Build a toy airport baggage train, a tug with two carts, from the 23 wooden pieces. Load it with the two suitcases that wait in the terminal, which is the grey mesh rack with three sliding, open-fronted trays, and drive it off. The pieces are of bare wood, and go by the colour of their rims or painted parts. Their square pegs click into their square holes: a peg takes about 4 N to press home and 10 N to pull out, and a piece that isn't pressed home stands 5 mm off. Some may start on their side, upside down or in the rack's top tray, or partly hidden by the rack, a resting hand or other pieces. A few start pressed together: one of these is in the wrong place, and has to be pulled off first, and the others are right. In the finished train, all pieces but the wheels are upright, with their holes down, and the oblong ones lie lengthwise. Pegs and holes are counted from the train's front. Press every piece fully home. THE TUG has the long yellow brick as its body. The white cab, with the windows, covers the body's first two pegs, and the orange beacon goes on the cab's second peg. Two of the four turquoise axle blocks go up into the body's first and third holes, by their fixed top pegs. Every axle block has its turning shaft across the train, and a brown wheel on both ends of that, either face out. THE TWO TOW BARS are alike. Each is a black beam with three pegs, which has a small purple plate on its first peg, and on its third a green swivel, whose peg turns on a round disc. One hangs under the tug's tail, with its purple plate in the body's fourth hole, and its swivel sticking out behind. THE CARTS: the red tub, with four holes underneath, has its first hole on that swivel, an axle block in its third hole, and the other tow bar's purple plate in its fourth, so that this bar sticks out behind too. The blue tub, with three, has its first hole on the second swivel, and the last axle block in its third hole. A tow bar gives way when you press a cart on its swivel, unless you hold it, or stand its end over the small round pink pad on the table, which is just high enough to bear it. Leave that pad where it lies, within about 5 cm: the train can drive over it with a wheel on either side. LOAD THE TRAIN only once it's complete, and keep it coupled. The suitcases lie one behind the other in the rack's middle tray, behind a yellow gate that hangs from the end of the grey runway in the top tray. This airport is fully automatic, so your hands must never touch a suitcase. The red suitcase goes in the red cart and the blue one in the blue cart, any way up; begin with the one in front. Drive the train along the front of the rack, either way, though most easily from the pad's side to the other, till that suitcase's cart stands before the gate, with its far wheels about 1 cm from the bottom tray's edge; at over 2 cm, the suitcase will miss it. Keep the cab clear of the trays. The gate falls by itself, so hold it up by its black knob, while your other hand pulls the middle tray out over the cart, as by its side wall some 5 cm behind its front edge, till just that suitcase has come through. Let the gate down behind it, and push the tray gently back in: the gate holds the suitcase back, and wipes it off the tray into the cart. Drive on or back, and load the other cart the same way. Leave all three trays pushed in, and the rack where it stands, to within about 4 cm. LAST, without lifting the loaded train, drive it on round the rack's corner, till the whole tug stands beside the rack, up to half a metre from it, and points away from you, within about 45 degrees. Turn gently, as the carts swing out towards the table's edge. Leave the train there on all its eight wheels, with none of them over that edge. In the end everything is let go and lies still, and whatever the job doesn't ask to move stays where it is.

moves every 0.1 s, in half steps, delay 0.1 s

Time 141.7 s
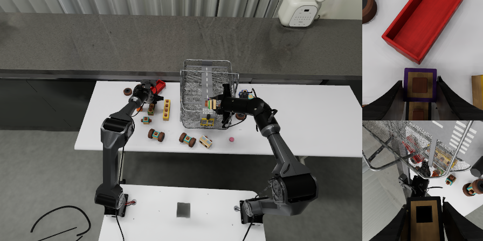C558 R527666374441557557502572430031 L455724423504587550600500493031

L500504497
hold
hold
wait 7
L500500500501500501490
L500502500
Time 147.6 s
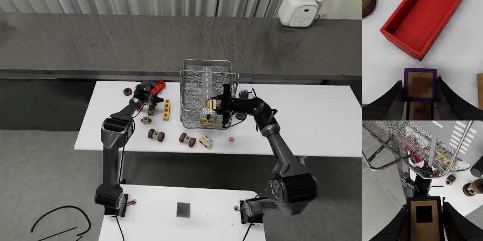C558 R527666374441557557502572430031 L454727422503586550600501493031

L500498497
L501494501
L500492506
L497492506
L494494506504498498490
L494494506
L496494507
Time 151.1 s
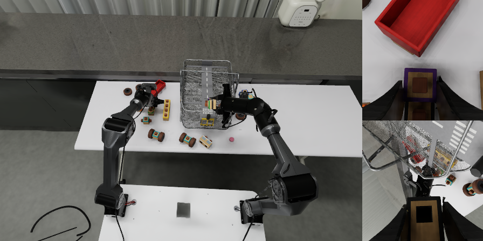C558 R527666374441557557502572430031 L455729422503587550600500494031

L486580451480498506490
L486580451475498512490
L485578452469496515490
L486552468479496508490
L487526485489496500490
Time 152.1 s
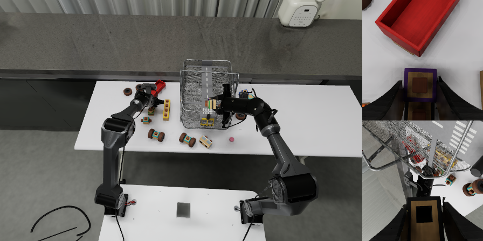C558 R527666374441557557502572430031 L455729422503586551600501494031

L494506497
L494506497
L494506497
L494506497
L496506496
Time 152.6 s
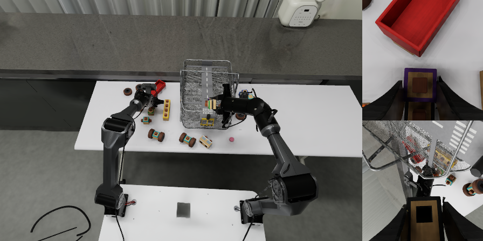C558 R527666374441557557502572430031 L455729422503586551600500494031

L496506496
L498506496
L498506496
L498504496
L498506496
L498506496
L498506496
L497504497
L498504496
L498504496
L498504496
L498506496
L498504496
L497504497
L498504496
L497504497
L498504496
R497504492496496507490 L498506496497500503514
R494508483490494516490 L498504496497500503514
R489510471486492526490 L498504496499500501509
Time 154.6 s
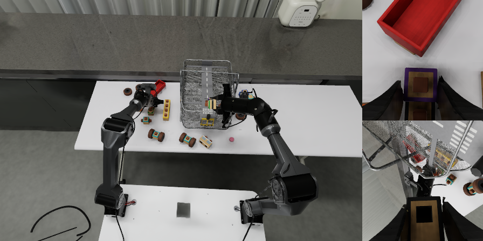C558 R527666374439556556501572430031 L454730422503586551600500495038

R485510461484490534490
R485508461485488541490 L503490491
R485504464490488546490 L507476484
R488520469494492541490 L506456476
R491532475497494538490 L505438472
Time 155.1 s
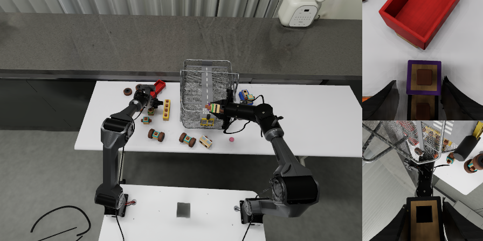C558 R527669369426545551487565425031 L453730420502587549600500495043

R491524480498494526490 L511428469501498496500
R490508485498494517490 L516428468500494492500
R486498486497492511490 L532426467497488483500
R486498486496492510490 L547424465495482473500
R487500485496490510490 L545442471495484476500
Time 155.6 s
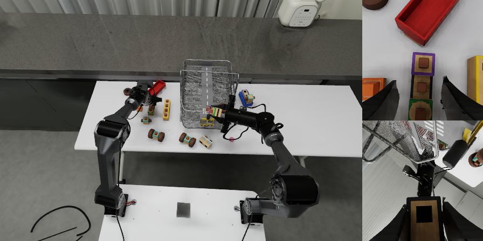C558 R527672368424537553480564426031 L454717414504587549600496499043

R487500485495490509490 L549438472495484473509
R485500483495490509490 L552432469495482470509
R484500485495490509490 L549438472495484473500
R483500483495490509490 L552434469495486470500
R483500483495490509490 L554432466494486469500
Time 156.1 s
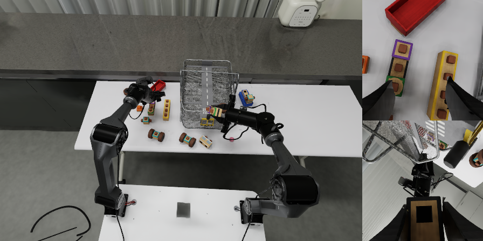C558 R527672369424537553479564426031 L462704409514587546597478513051

R484500485495490509490 L553436465492488470500
R484500485495490509490 L556432462491488469500
R483500483495490509490 L558432456489490468500
R483500483495490509490 L557434455489490468500
R483500483495490509490 L557434452488492469500
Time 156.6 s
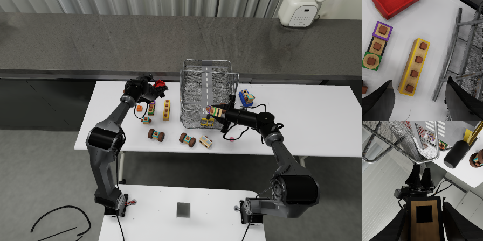C558 R527672369424537553479564426031 L470691402526586543589461524051

R484500485495490509490 L558434450488494469500
R484500485495490509490 L558434448488494469500
R484500485495492509490 L558434445488496469500
R486500486496492507490 L558434442485498469500
R486502486496492507490 L555438442485498469500
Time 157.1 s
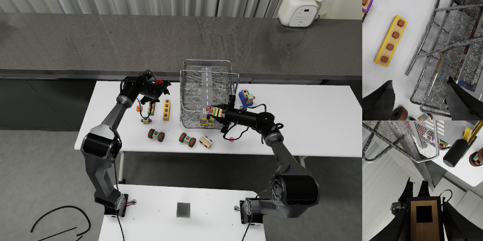C558 R527672368423536553479564426031 L477679394538584540580449531051

R486500486496492507490 L558440439484500471500
R486500486496492507490 L561442436482502469500
R486500486496492507490 L558450442482504472500
R486500486496492507490 L569468442478506468500
R486500486496492507490 L582484440474508461500
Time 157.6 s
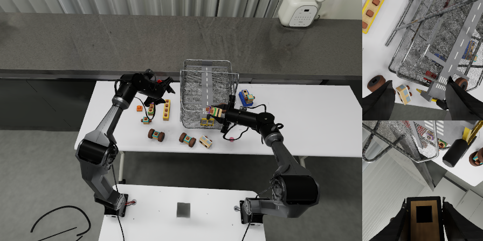C558 R527672368423536553479564426031 L485668384550579534571439537051

R486500486496492507490 L568496454477506469500
R486500486496492507490 L571500454474508467500
R488500489497492506490 L578500453471506464500
R491500492497494503490 L589496444466506457500
R496502496 L591490443465506456500
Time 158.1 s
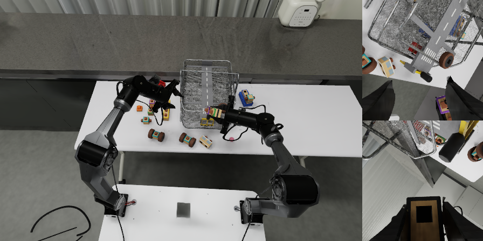C558 R526672367421535551479562425031 L496667375566572522560433544051

R497502497 L586482444464504454500
L582478446462504453500
L578476447461502454500
L571474452462502458500
L557476463469502465500
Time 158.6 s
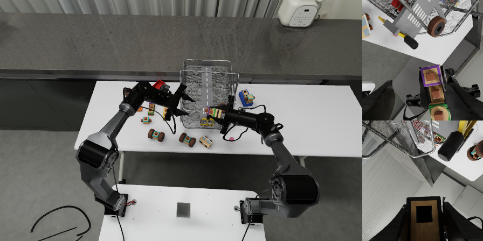C558 R526672367421535550479562424031 L509665366581557509543430557051

L549476466470500468500
L546476469471500470500
L543478469472500471500
L539478471474502472500
L533478474477502478500
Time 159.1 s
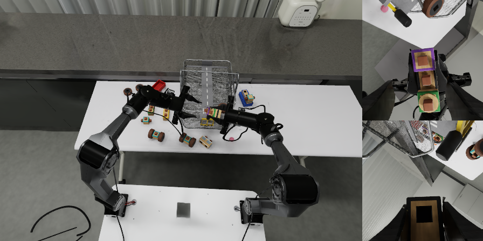C558 R525672367420535550479561424031 L515663362589546505532432566051

L532478475477504478500
L532478475477504478500
L532478472474504475500
L530480474475502477500
L526484478480504481500
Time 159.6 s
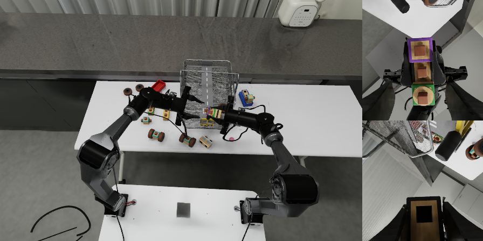C558 R525672367420535549480561424031 L518661361592540503526434571051

L521484481484504485500
L518484481486506486500
L518484481487506488500
L518484481487506488500
L518484481487506488500
L518484481487506488500
L518486481487506488500
L515486484488504489500
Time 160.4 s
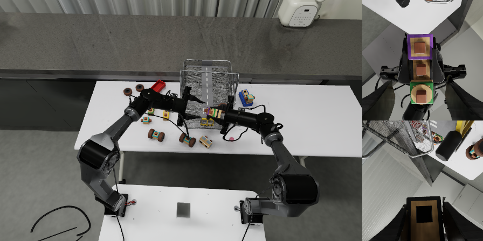C558 R526672367420535549480561424031 L519660360593537503523436573051

L511492488490504490500
L510496490490504493500
L508496491491504495500
L508498491491504495500
L508498491491504495500
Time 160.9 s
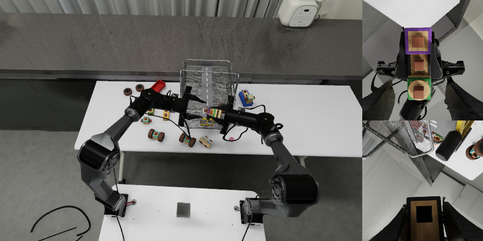C558 R525672367420535549480561424031 L520659360594535502522436574051

L508498491493504496500
L508498491493504496500
L508498491493504496500
L508498491493504496500
L507498493494504494500
L507498493494504494500
L506498494494504494500
L504500493494504497500
L504502493494504497500
L504500493494504497500
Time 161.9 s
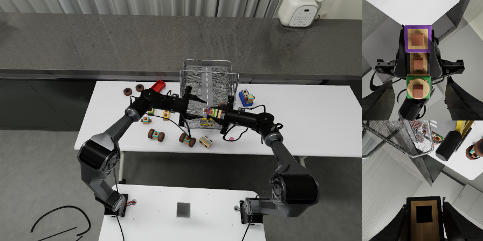C558 R525672367420535549480561424031 L521659359594534502521437575051

L504502493494504497500
L504502493494504497500
L504500493494504497500
L504502493494504497500
L504502493494504497500
L504500493496504496500
L504500493496504496500
L504502493494504497500
L504502493494504497500
L504502493494504497500
L504502493494504497500
L504502493494504497500
L504502493494504497500
L504502496494504497500
L503502497
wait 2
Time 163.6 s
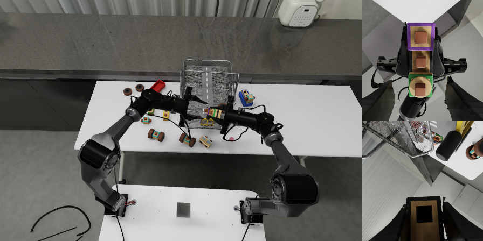C558 R525672367420535549480561424031 L521659359594533500522438575051

hold
L514504500
L528508499500498500500
L540510499
L541508503500494500500
L536504506500494500500
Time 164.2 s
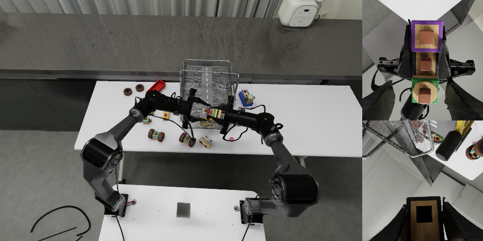C558 R525672367420535549480561424031 L525661357594534498523439576051

L528502508500494500500
L517498508
L514498508
L514498508
L517498508
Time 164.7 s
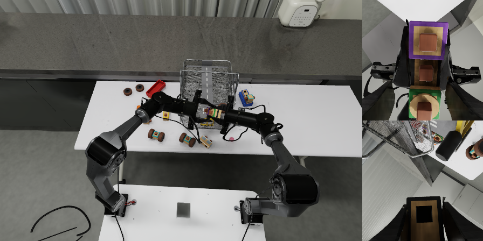C558 R525672367420535549480561424031 L530663357594534499523440577051

L519498507
L516496507
L510494507504496498500
L504492507504496498500
L502492507504496498500
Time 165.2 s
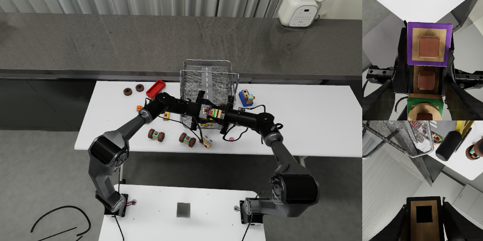C558 R526672367420535549480561424031 L533664357594534499522441577051

L503492506506496500500
L502492507506496500500
L502494507
L502492504
L502494504
L502494504
L502492504
L502494504
L502494504
L502494504
L502494504
L502494504
L502494504
L500492503
L499494501
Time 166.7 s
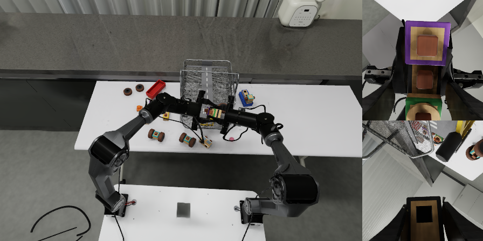C558 R526672367421535550479561424031 L533663358594534500521440577051

L499496501
L499496501
L499496501
L499494501
L499494501
L499496501
L497496500
L497496500
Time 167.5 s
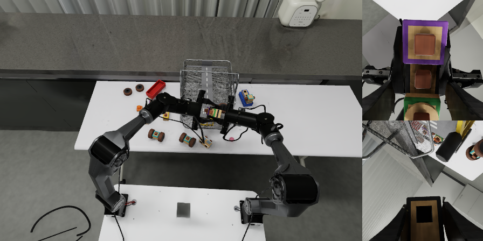C558 R526672367421535550479561424031 L533663358594534500521440577051

L497496500503500500466
L497496500503500500466
L497496500501500501480
L497498500501500501487
L497498500501500501487
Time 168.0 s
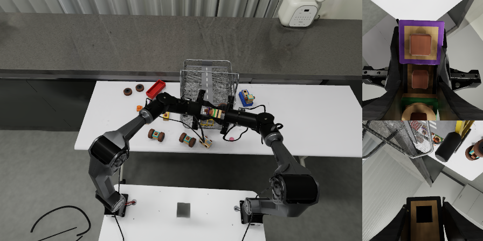C558 R526672367420535549480561424031 L534663358594533501521439577031

L497498500501500501487
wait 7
R500500500500500500526
R500500500500500500526
R500500500500500500517
L499496499
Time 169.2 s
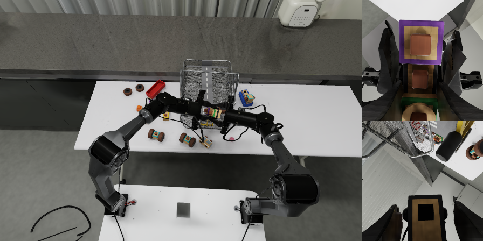C558 R526672367420535549480561424054 L533663358594535501521439576031

L500496500
L500496500
L499496499
L499496499
L500496500
R511496494 L500496500
R521492487 L499496499
R536486476 L499496499
R547486471 L500496500
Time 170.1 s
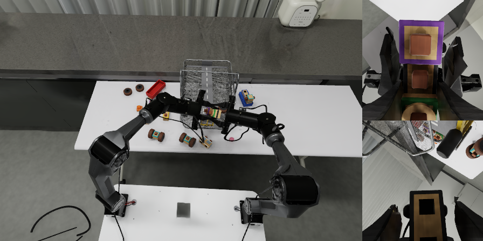C558 R527670366420534549480562424055 L533663358594535501521439576031

R553488468 L500496500
R553490468 L499496499
R553498473498504493500 L500496500
R555506480501506487500 L500496500
R543522481504502476500 L500496500
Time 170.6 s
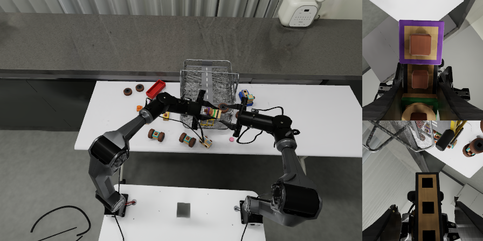C558 R537666360421535550481564426055 L533663358594535501521439576031

R532534475506496467500 L499496499
R525540474509492462500 L499496499
R525542471509490459500
R528544474510490457500
R530546474510490457500 L500496500
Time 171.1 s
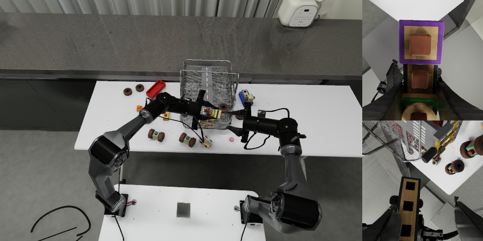C558 R543670353429550549504573431055 L533663358594535501521439576031

R535546475509490456500
R538546478507490457500
R543544481509490456500
R546542483509492456500
R552540486510492454500 L472504492504504507490
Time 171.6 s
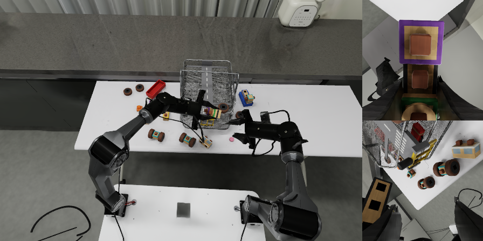C558 R548675347438564546530573439055 L533663358594535501521439576031

R555540489509494453500 L444508486509508514490
R555536492507494457500 L423520482512512522490
R554532496508496460500 L413530484513512529490
R548530499508498466500 L418536485513512529490
R550528500506498467500 L421546499512510528490
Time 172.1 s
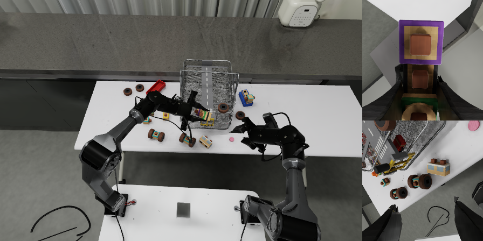C558 R555679342452575546554566448055 L522664356590544500531437571031

R551526502508498466500 L424552513512508528490
R554524504506500464500 L426558523512508528490
R557522504506500464500 L424560530513506529490
R558522506508500463500 L426560534515506528490
R558520506508498463500 L427558536515504528490
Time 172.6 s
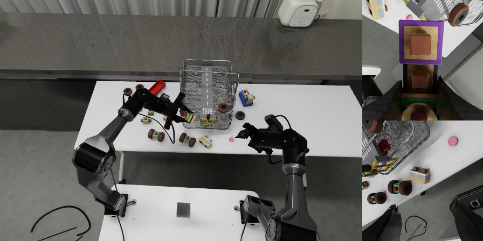C558 R561681338464581546569556454055 L506671359581559501545436563031

R560518507508498463500 L426560534515504528490
R562516507509498462500 L424562536516504529490
R562514507509500462500 L423562534516504529490
R564514508509500462500 L422562533515506531490
R565512510509500462500 L419564530514508532490
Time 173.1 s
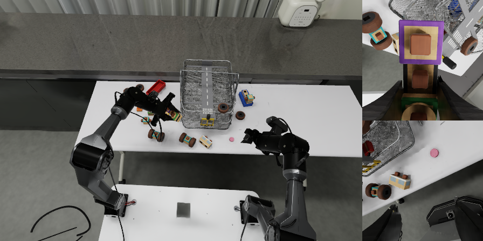C558 R567681335477585547581543461055 L492679366570571508557437554031

R565512510508498460500 L419564527512508534490
R568516510509498459500 L416568522509510534490
R570520511509498459500 L414572518508512535490
R570522511509498459500 L414574515506514534490
R568520512507496457500 L413574511504514537490
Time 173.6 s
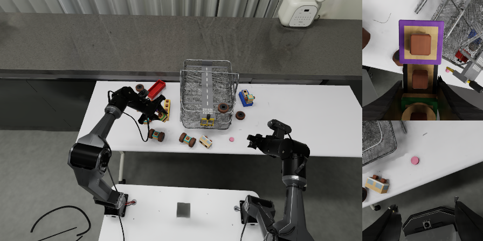C558 R574683332491587549591528468055 L476686370557581513570444544031

R567518511507496457500 L411576506501516537490
R567516511507496457500 L408576504499516535490
R561514514508494460500 L408580498497518535490
R557510516508494463500 L408580492495518537490
R554508516508496466500 L408580489492518537490
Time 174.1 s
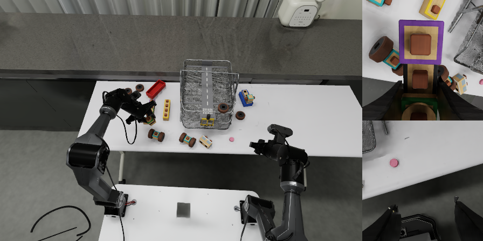C558 R581686330504587550596511474055 L461695371542590512583456534031

R547504520506498473500 L406580491492518537490
R540502522507500479500 L404580494495518537490
R536500523507502481500 L404578497495518537490
R536500523507504484500 L402580504498516537490
R536500523507504484500 L403580509498516537490
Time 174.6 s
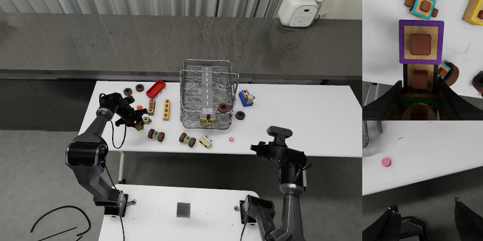C558 R583687329508586550597505477055 L446704370526596509593472525031

R535500525507504484500 L406578512499516535490
R535500525507504484500 L411578523501516534490
R533500523507504484500 L420576529501514531490
R533500523507504484500 L429570529501512528490
R533500523508504486500 L436562524501512525490
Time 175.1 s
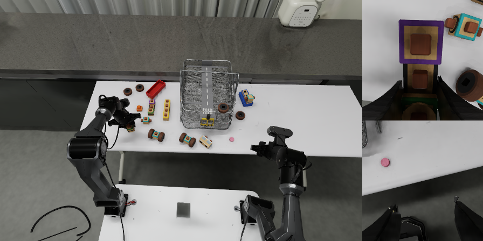C558 R583687329508586550597504477055 L433715374512599510597486519031

R533498523508504486500 L449548515499510521490
R532498525507504487500 L455544512499510518490
R533498523507504487500 L458542510499510518490
R533498523507504487500 L458540510499510518490
R532498525505504486500 L459538508499510518490
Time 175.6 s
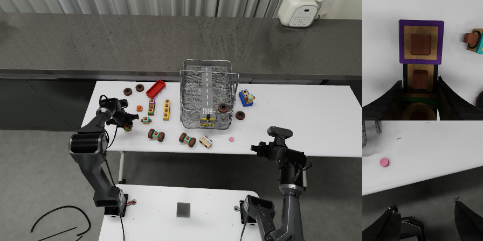C558 R583687329509586550597504477055 L427720377507599513598491516031

R532498525505504486500 L461538507498510517490
R532498525507504487500 L461536507498510517490
R532498525507504487500 L462536505498510517490
R532498525507504487500 L463534507498510517490
R532498525507504487500 L468528505499510516490
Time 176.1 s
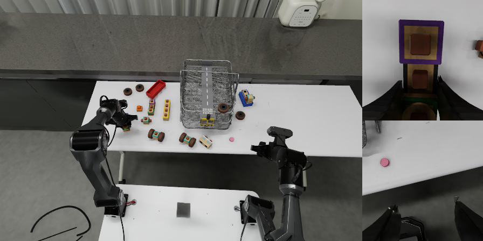C558 R583687329509586550597504477055 L425723379504599513599494515031

R532498525505504486500 L470524502498510514490
R532498525505504486500 L473522502499510513490
R532498525507504487500 L473522499498508514490
R532498525507504487500 L473522499498508514490
R532498525507504487500 L474522498496508513490
